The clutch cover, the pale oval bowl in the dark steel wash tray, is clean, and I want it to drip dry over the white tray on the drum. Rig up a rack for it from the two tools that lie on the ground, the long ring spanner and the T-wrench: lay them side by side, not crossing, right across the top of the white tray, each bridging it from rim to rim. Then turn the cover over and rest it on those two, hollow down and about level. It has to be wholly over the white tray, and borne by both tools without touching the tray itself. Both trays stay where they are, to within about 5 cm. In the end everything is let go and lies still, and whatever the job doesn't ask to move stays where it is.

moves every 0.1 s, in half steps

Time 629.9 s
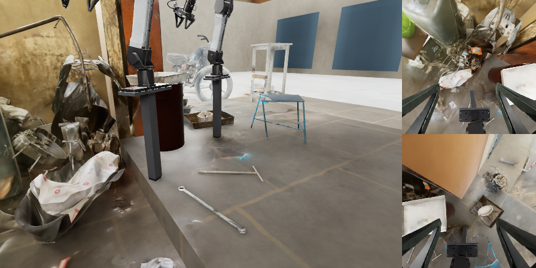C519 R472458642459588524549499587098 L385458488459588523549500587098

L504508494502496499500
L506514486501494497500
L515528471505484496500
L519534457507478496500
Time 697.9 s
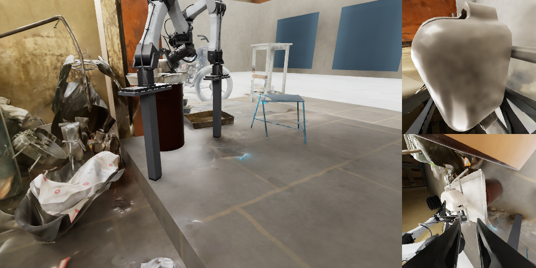C519 R462493618456572446542569558030 L444516565415545527541589480098

L529484495
L538480501510500497500
L543478506513498496500
L542478504513498496500
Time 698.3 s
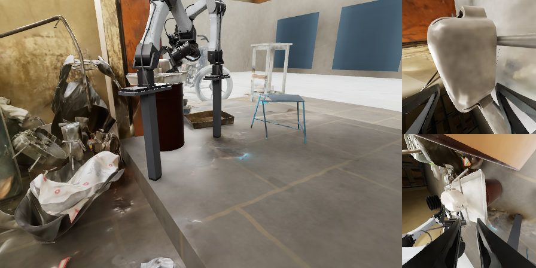C519 R462493618456572446542569558030 L448513562415545527540589478098

L544482503513496494500
L544482503511496495500
L544482503511496495500
L538466506511498495500
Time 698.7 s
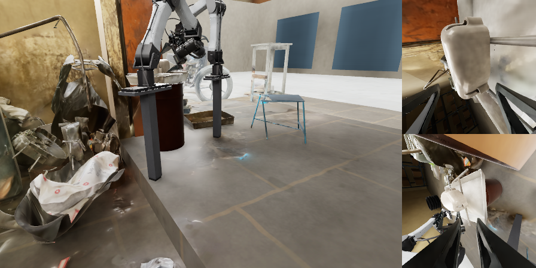C519 R462493618456572446542569558030 L455509560415545527540589478098

L534450506511500495500
L527434509511506495500
L522422509513512494500
L518420509513514494500
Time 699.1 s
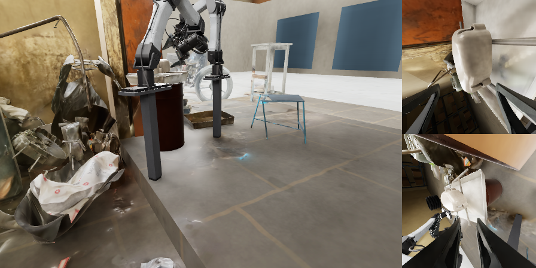C519 R462493618456572446542569558030 L458503560416545529540589477098

L513422509511516495500
L511446508508512498500
L507466505504508500500
L504478505504506503500
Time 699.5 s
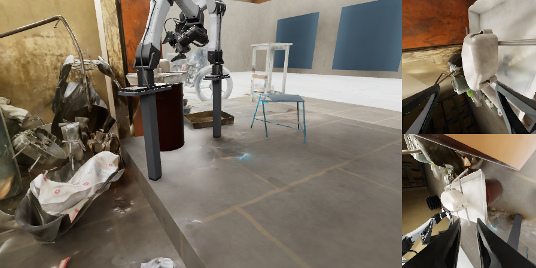C519 R462493618456572446542569558030 L459497560418546534540588476098

L503480505505504502500
L503480505507502501500
L503480505507502501500
L503480505507502501500
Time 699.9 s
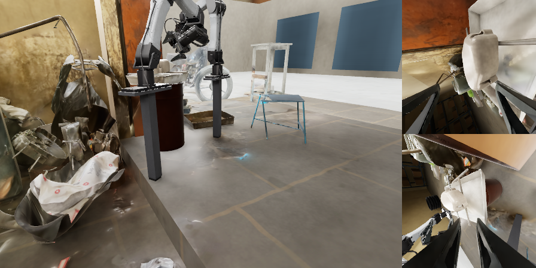C519 R462493618456572446542569558030 L459496560418546534539589476098

L502482504506502499500
L502486504
L501494502
hold
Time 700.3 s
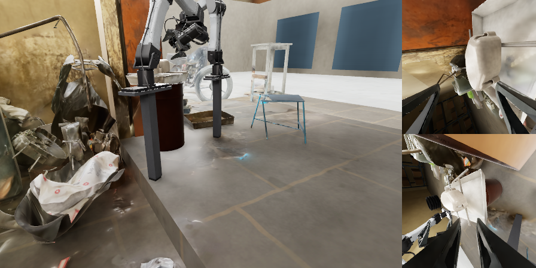C519 R462493618456572446542569558030 L459494561418545536539589478098

hold
hold
hold
hold
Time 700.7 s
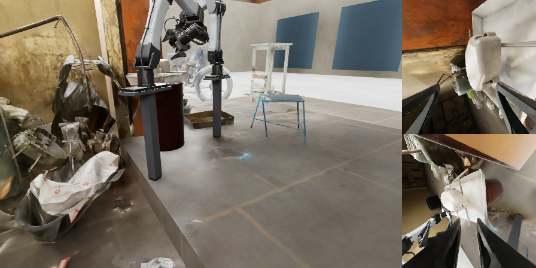C519 R462493618456572446542569558030 L459494561418545536539589478098

hold
hold
hold
hold
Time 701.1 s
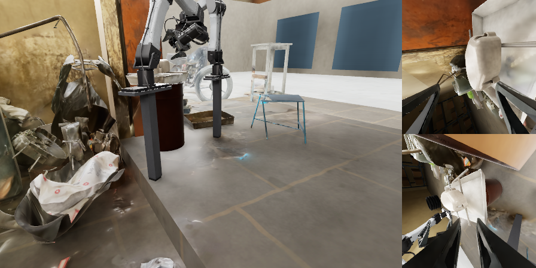C519 R462493618456572446542569558030 L459494561418545536539589478098

hold
hold
hold
hold
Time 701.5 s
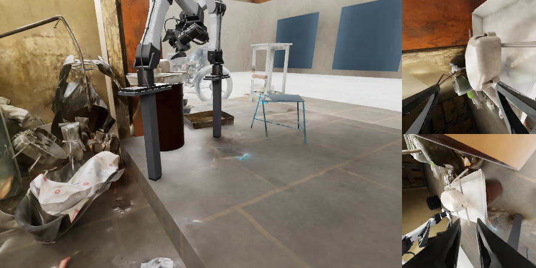C519 R462493618456572446542569558030 L459494561418545536539589478098

done
